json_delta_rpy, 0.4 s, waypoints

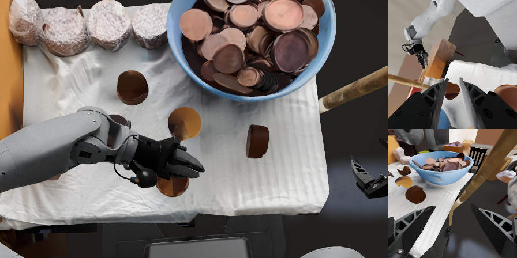R 264 -408 180, 77 29 -57, 38 -92 4, 82. L 240 -19 181, -27 -85 -45, -33 52 -78, 29. Camera 109 0 1067, 25 -2 -97, -6 -100 0

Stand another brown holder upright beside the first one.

{"left": {"position": {"x": 0.1, "y": 2.4, "z": -1.5}, "rotation": {"roll": 28.2, "pitch": 38.2, "yaw": 34.7}, "grip": 0.34}}
